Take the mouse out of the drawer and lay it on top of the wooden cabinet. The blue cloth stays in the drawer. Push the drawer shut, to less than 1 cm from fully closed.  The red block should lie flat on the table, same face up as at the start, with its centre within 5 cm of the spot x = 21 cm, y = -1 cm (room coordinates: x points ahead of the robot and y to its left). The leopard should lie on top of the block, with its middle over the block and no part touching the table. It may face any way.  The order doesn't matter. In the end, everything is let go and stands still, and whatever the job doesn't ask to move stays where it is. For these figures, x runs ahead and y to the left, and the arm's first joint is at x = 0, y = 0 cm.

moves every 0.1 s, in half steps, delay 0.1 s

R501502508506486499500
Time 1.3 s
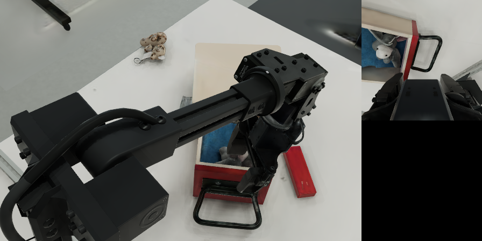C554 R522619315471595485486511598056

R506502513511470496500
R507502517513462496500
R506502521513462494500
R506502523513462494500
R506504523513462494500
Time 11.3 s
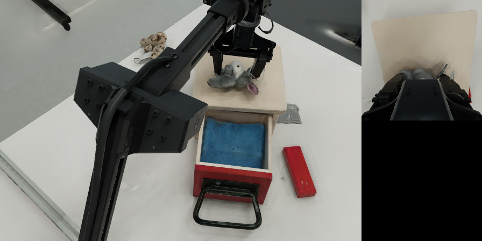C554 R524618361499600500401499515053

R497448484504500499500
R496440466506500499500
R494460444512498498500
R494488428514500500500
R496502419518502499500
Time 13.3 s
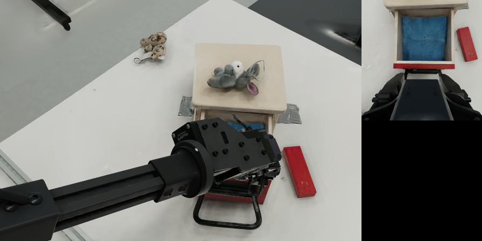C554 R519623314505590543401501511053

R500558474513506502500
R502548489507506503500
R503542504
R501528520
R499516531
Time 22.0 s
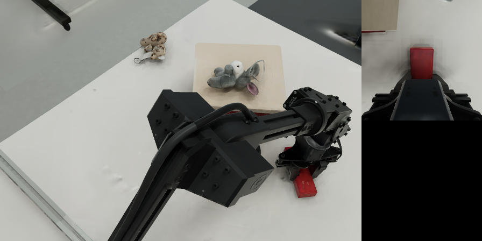C554 R552649331499600501401499489029

R500470500
R500454500
R500442500
R500460500
R502478502
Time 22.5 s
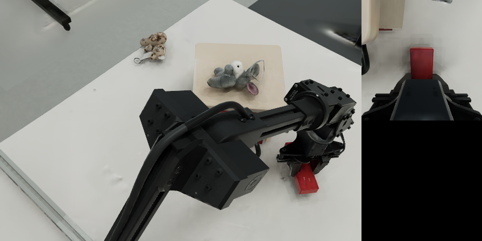C554 R551643330499600501401499489029

R500490502
R500490502
R500492500
R500494500
R500496502
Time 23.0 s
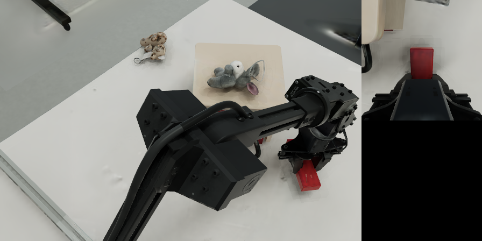C554 R551642330499600501401499489029

hold
hold
hold
R493494481
R483490462
R474492444
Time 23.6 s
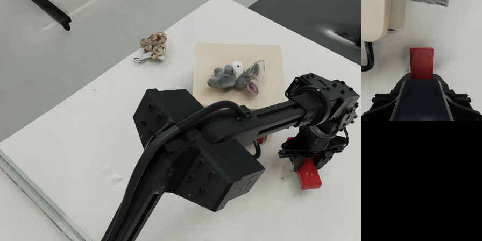C554 R549640328498600500401498488029

R470496434
R474498442502504498490
R469498447
R456498447
R450498444
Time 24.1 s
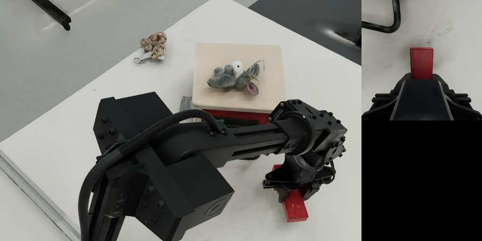C554 R540640314498600500401498490029

R472496466
R467496475
R447500477
R435500475502502500490
R433498489
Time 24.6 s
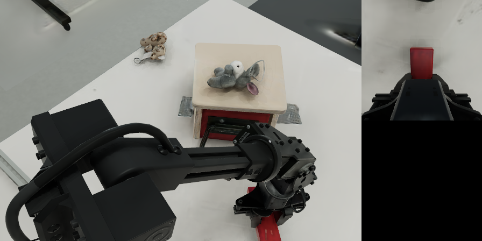C554 R529639305498600499401498490029

R429498498
R450500505
R457506509
R455512512
R463512508
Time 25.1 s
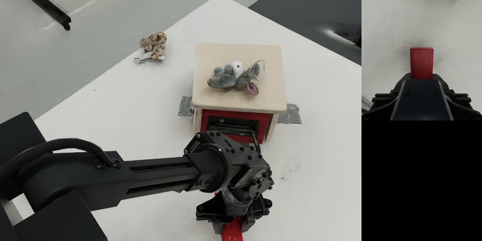C554 R516639304498600499400498492029

R473518509
R479524508502502498490
R481524505
R485522505
R490524502
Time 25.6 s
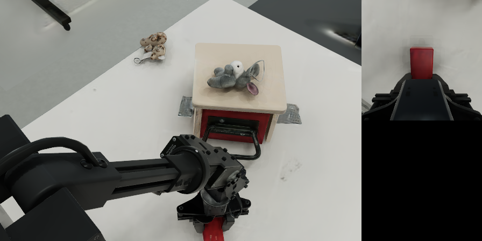C554 R512643305500600501400500492029

R492522501
R492518501
R492518501
R494520501
R494520501
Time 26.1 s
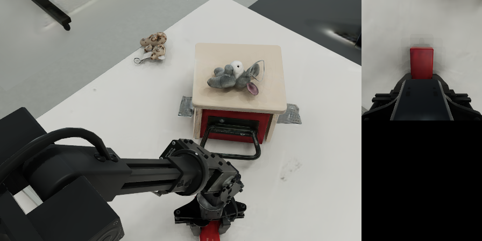C554 R512646306500600500400500491029

R496514501500502502528
R496508501500502502528
R496506501500500500520
R496506501502500500505
R496506501
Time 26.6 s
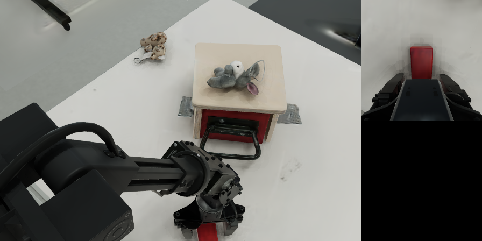C554 R511647306500600500400500491054

R496504501
R496504501
R498504500
hold
hold
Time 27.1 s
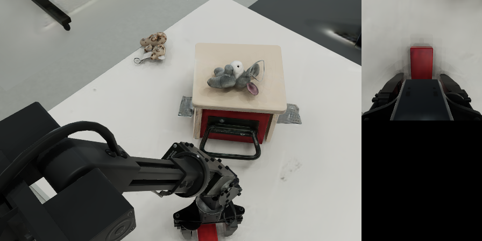C554 R511648305500600500400500491054

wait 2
R500482500
R500464500
R499440504
R497422507
R487432533506500499500
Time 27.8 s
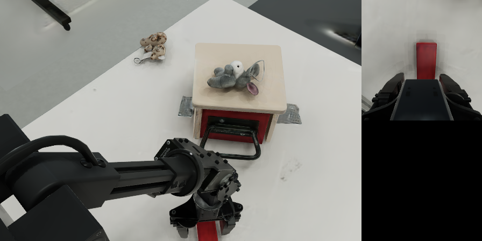C554 R510640305498600499400498491054

R475452555510500498500
R467464558506498501500
R462474561507498503500
R459482566507498503500
R457486568505498503500
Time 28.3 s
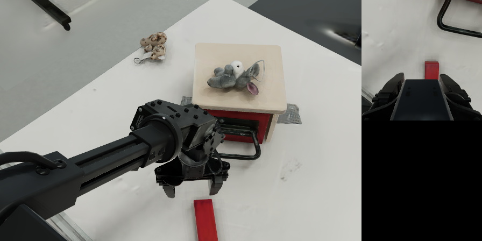C554 R503631318500600506400500493054

R469492544
R471494544503496504500
R467490556505500503500
R461490568
R471494544500498502500
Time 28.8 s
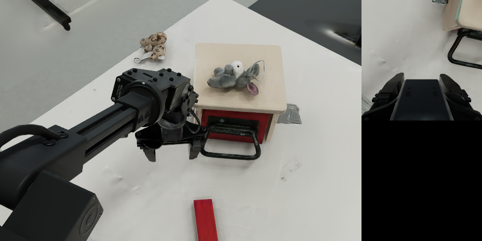C554 R495629333499599510400500492054

R475496545503498504500
R478494559
R471494570503500504500
R477498543
R481500544503500504500
